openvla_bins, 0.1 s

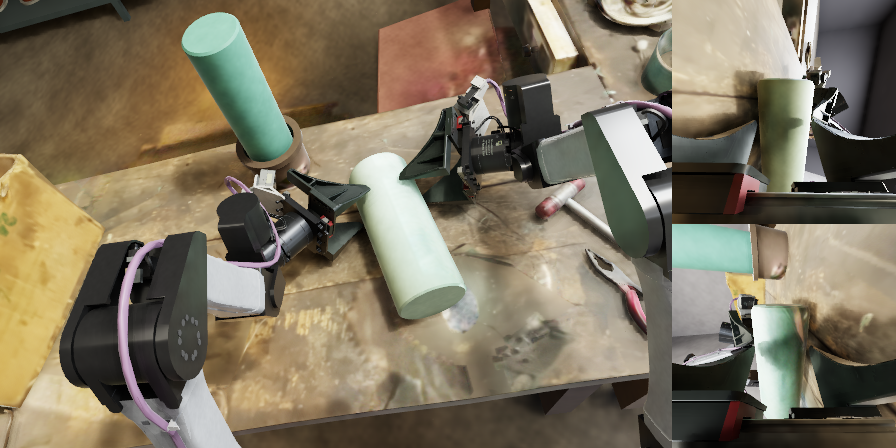R 129 -64 762, -86 6 50, 49 35 80, 87. L 31 -25 763, 67 -56 49, 7 -61 -79, 87. Camera 701, -22 -49 -84

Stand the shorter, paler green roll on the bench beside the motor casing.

124 134 125 128 126 127 255 135 129 124 130 132 131 255
